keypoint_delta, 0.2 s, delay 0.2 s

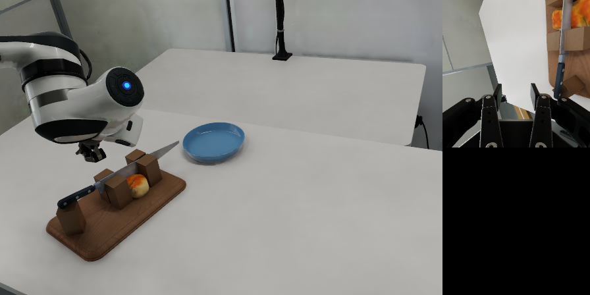R -398 485 801, -60 59 54, 37 80 -46, 46. Camera 738, -7 56 83, 99 12 0

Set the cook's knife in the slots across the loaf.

done
